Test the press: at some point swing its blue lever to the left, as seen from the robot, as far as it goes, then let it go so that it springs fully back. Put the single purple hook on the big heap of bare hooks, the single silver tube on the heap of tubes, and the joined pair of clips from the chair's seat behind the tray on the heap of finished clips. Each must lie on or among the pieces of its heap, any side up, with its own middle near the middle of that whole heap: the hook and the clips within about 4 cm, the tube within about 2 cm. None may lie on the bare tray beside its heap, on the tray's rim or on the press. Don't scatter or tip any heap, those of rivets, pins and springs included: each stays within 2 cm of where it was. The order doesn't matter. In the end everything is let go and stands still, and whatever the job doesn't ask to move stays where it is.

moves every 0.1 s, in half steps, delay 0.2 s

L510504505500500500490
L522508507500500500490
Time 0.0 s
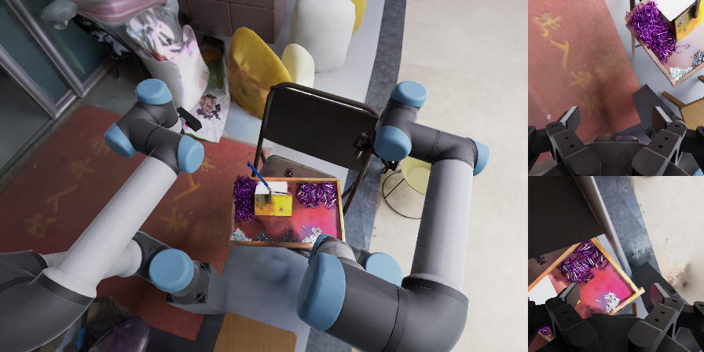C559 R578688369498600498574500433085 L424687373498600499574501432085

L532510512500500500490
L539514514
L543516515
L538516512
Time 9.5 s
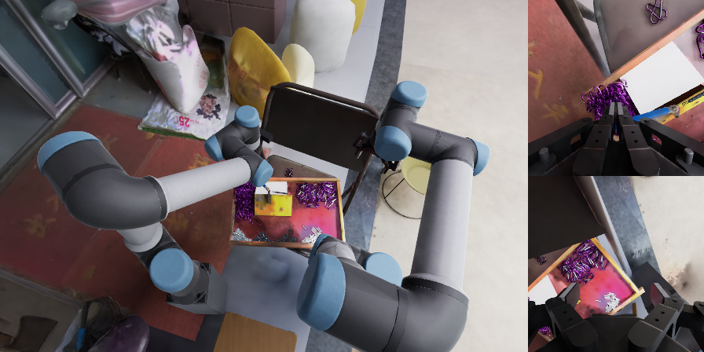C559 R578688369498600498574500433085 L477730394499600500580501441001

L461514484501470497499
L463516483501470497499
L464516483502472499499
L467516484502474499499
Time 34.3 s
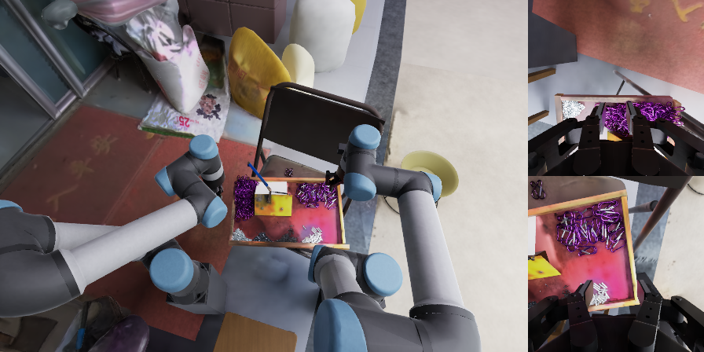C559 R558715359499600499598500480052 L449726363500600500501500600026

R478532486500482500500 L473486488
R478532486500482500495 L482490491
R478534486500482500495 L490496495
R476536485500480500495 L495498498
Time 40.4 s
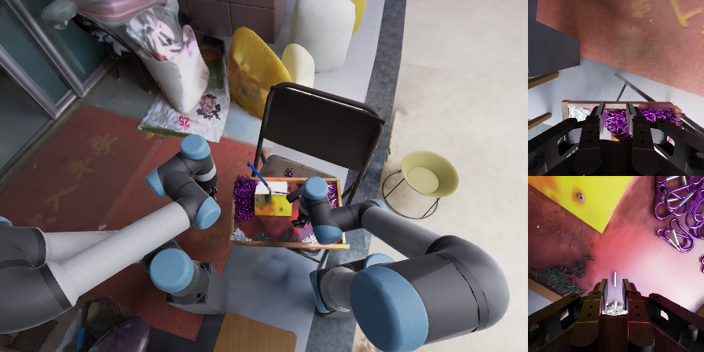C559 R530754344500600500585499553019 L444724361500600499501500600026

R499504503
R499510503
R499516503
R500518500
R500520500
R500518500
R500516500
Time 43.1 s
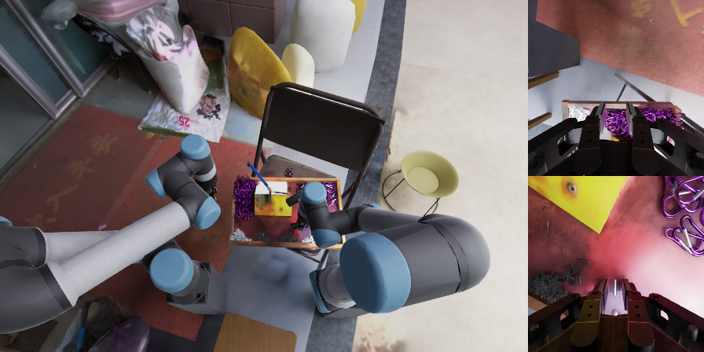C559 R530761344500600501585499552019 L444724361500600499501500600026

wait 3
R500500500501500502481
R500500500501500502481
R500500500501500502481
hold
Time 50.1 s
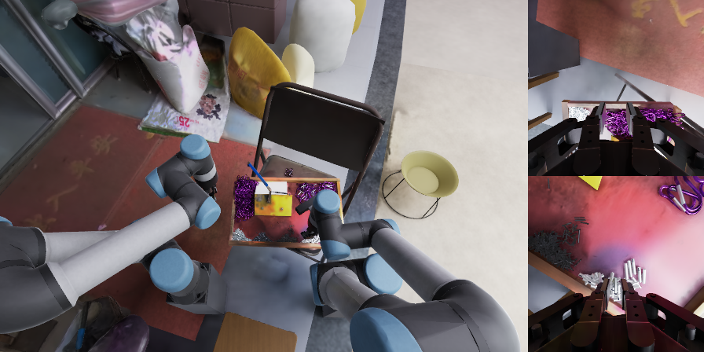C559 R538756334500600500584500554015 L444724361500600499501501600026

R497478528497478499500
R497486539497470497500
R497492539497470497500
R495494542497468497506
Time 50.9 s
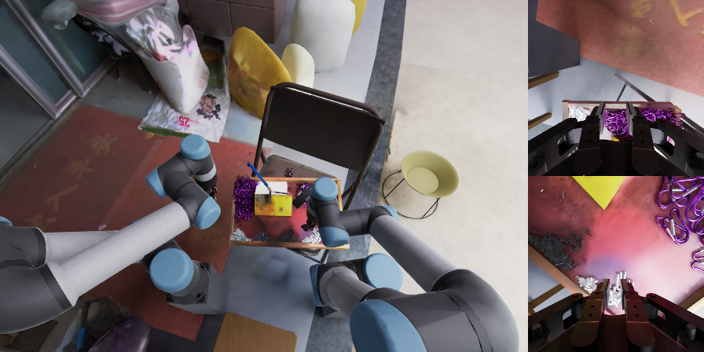C559 R537751340501600499574500567015 L444724361500600499501501600026

R497496546499466496500
R495496548499464496500
R496498544499468496500
R496498544499466496500
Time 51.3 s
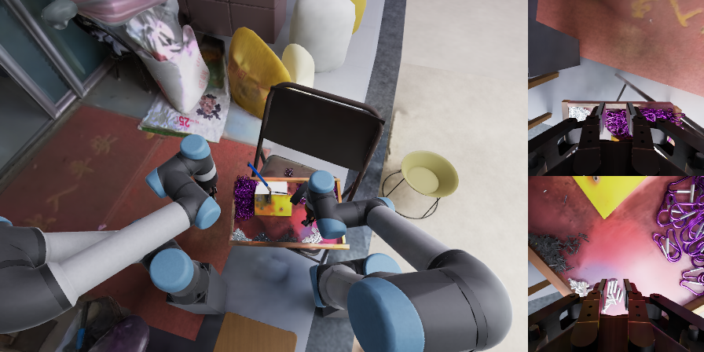C559 R537750346503600498562500578021 L444724361500600499501501600026

R497498546499466496500
R495496548499464496500
R496496544499468496500
R496496544499466496507
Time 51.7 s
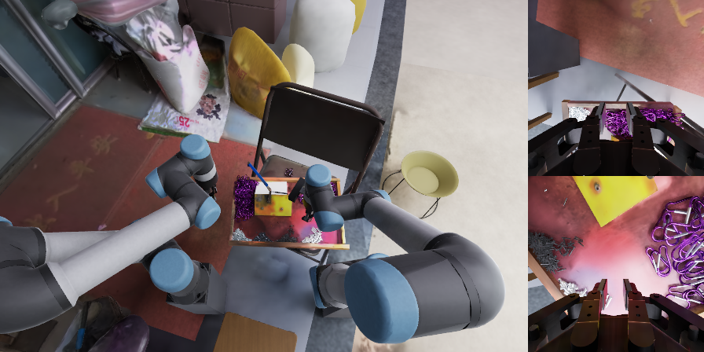C559 R536750351504600497551500586021 L444724361500600499501501600026

R497496546499466496507
R495498548499464496507
R496498544499466496507
R496498544499466496500
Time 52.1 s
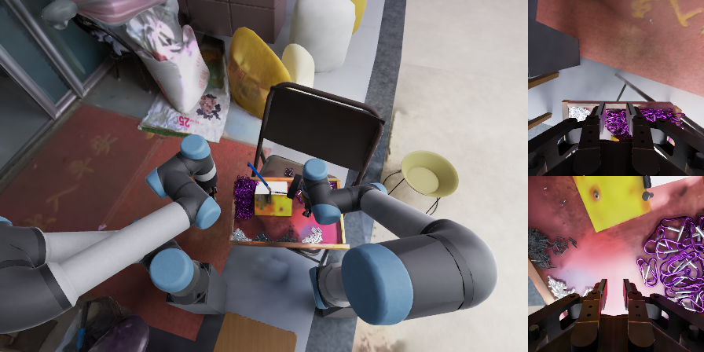C559 R536749356506600497538500592023 L444724361500600499501501600026

R494498544499464496500
R495498546499464496500
R495498542499468496500
R496498544501466496500
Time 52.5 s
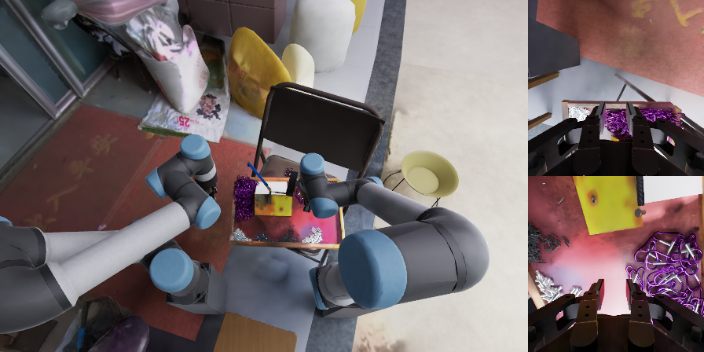C559 R535749361508600498525500597028 L444724361500600499501501600026

R497496546501466496500
R495496548501464496500
R496498544501468496500
R496498544501466496506
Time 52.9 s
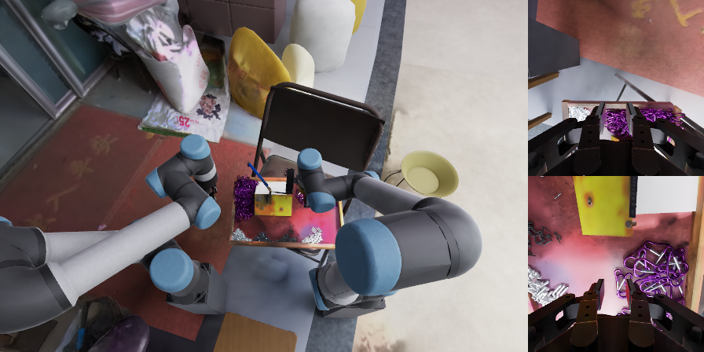C559 R534749366510600499511500599028 L444724361500600499501501600026

R497498546501466496506
R495498548501464496506
R495498542501468496506
R496498544501466496500
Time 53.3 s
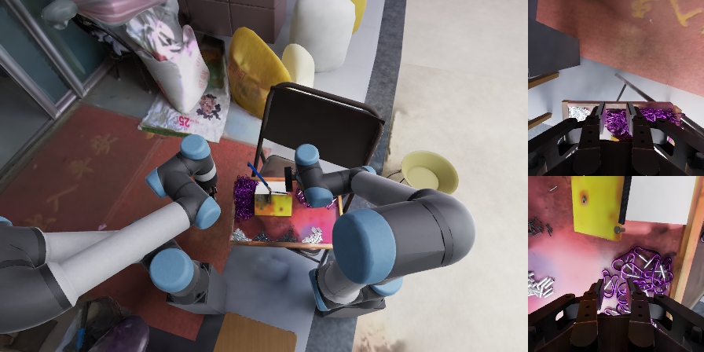C559 R534748372511599500497500600030 L444724361500600499501501600026

R496498544501466496500
R495496548501464496500
R495498542501468496500
R494498544501466496505
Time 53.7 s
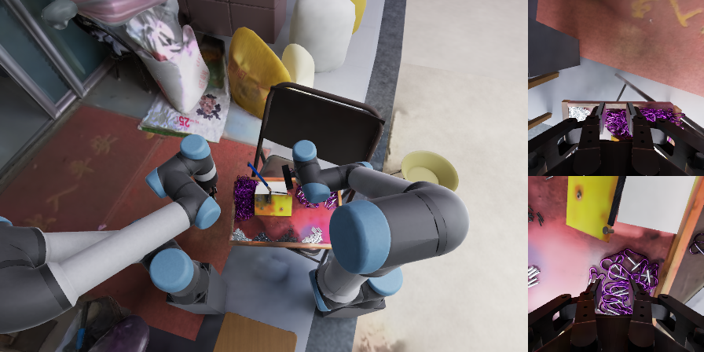C559 R533748376513599502485500599034 L444724361500600499501501600026

R494498544502464495505
R493500547502460495505
R494500538502468495505
R492500539502464495500
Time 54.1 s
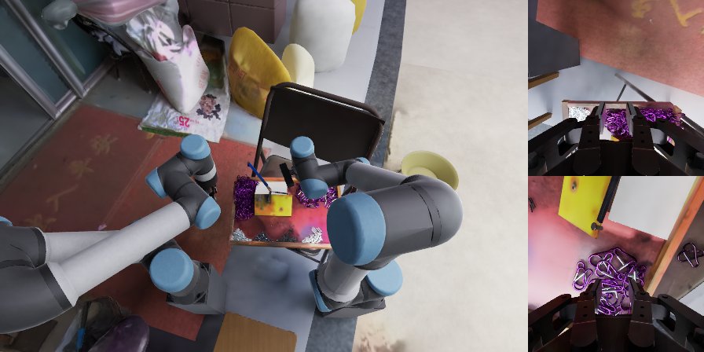C559 R533748381514599504471500596034 L444724361500600499501501600026

R490502539502462495500
R490502539502462495500
R487504542502456495500
R483506544502452495500
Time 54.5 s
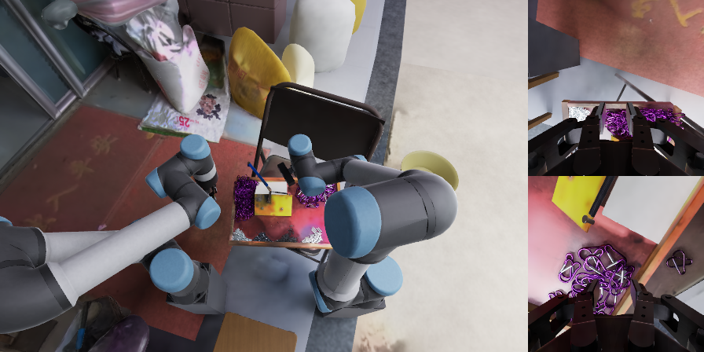C559 R531747386515599508455500590039 L444724361500600499501501600026

R484506539502456495500
R481508538502452495507
R479508539504450494507
R481508532503458497507
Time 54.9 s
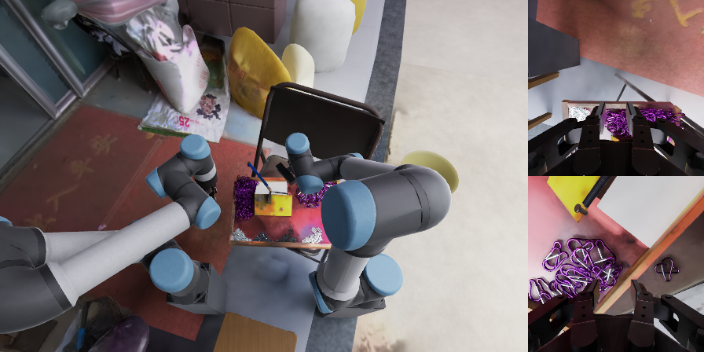C559 R530748391515598511440500580039 L444724361500600499501501600026

R479508532505454496509
R478510535505452496500
R481508530503458497500
R479510531505458496505
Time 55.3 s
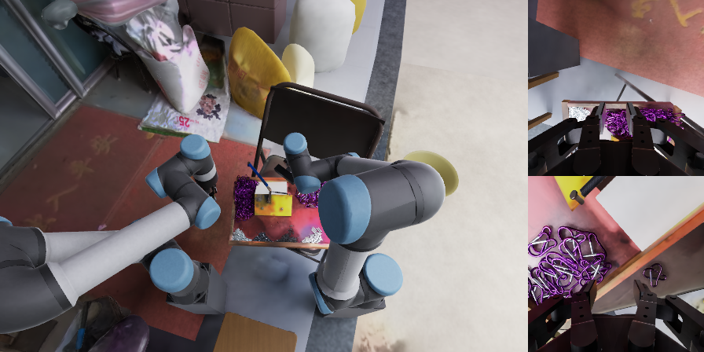C559 R528749395514598515427500569046 L444724361500600499501501600026

R479508531503458497500
R479510531506458498500
R478508529504458499505
R480508528504460499500
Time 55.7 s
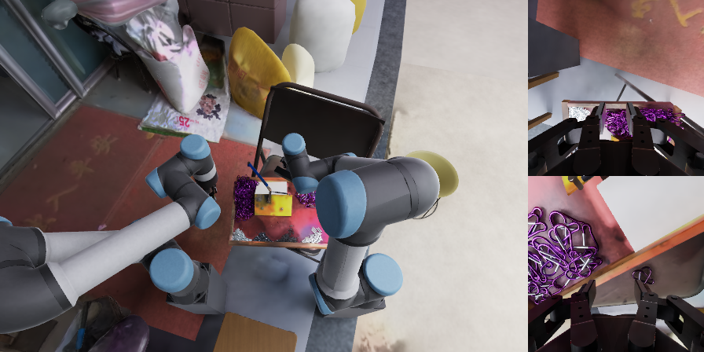C559 R525750399512597520415500553048 L444724361500600499501501600026

R481508525504464499500
R484508522504468499500
R487506519504474499500
R489506517504476499500
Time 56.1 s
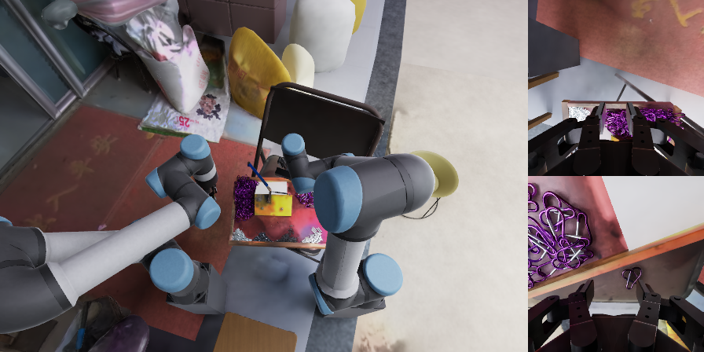C559 R523750402509597523408500538052 L444724361500600499501501600026

R489506517502478499500
R490506514502480499500
R490506514502480499500
R492506513502482499500
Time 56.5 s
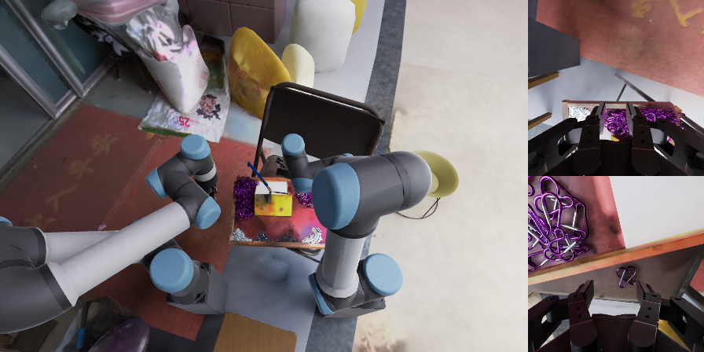C559 R521751404507596525404500528052 L444724361500600499501501600026

R492504513502484499500
R494504513502486499500
R496504512502486499500
R497504510502490499500
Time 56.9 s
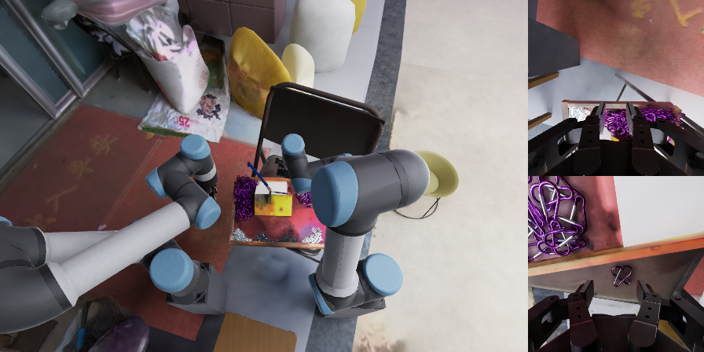C559 R520751405506596526402500522052 L444724361500600499501501600026

R497504510502490499500
R497504510500490500500
R497504510500490500500
R497504510500490500500
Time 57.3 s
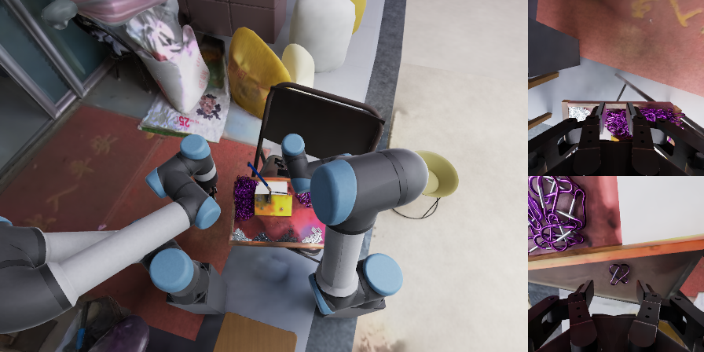C559 R519752406505596527401500516052 L444724361500600499501501600026

R497504510503490501500
R497504510503490501500
R497504510503490501500
R499504509500490500500
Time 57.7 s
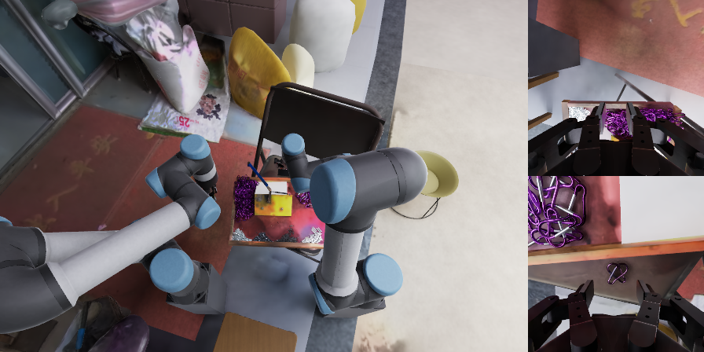C559 R519752407503596528401500512052 L444724361500600499501501600026

R498506507500490500500
R500506506500492500500
R499504504500494500500
R499504504
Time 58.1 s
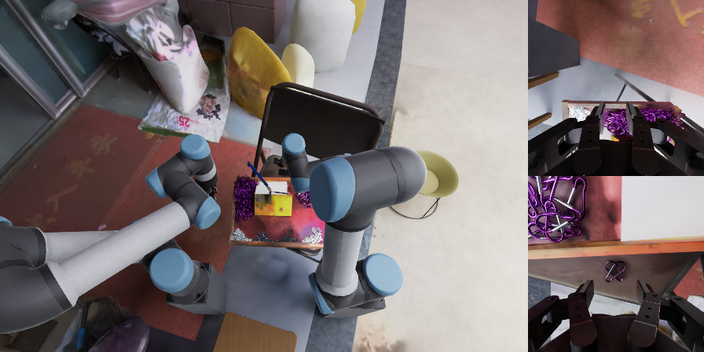C559 R518752408502596529400500508052 L444724361500600499501501600026

R501502504
R501502504
R501502504
hold
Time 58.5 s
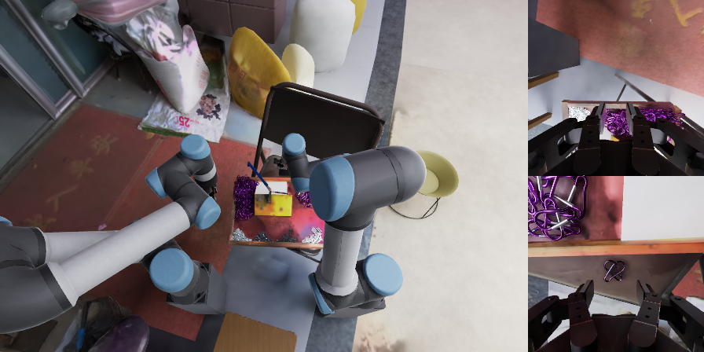C559 R518752408501596529400500506052 L444724361500600499501501600026

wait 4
R501510502
R501520504
R502528506
R503532508
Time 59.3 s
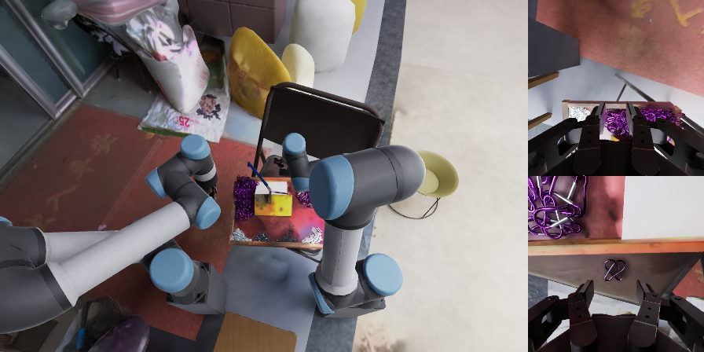C559 R518753409501596529400500506052 L444724361500600499501501600026

R503532508
R503532508
R502526506
R502524506
